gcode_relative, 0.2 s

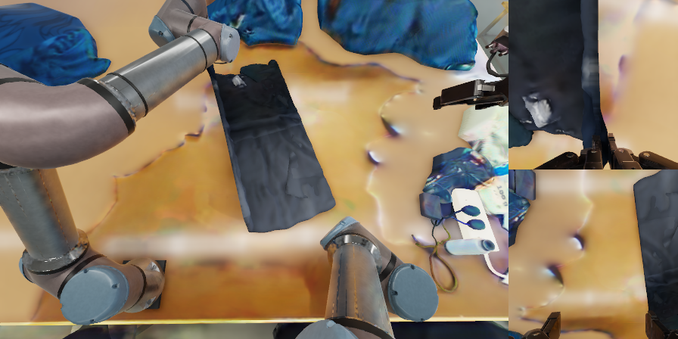R 374 -430 408, 45 1 -89, 2 100 2, 88. L 772 183 177, 25 7 -97, -26 97 1, 9. Camera 77 1 759, 39 -1 -92, -1 -100 0

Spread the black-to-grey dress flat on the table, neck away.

T2 G91 G1 X1.1 Y11.2 Z-4.2 A-0.1 B0.4 C0.9 S0.0
